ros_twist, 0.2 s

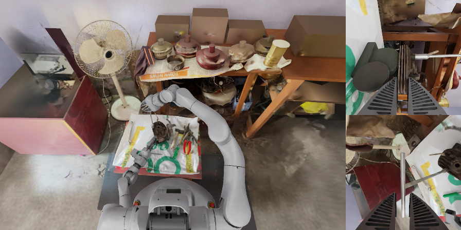R 680 202 407, 33 60 -73, -49 -55 -68, 30. L 606 149 126, 89 -45 0, 0 0 100, 23. Camera -93 -32 1290, 63 3 -78, 1 -100 -3

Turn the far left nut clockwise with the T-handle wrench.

right_twist: {linear: {x: 0.004, y: 0.006, z: -0.013}, angular: {x: 0.00, y: 0.00, z: -0.02}}
right_gripper: {position: 0.000}
left_twist: {linear: {x: 0.000, y: 0.000, z: 0.000}, angular: {x: 0.00, y: 0.00, z: 0.00}}
left_gripper: {position: 0.000}
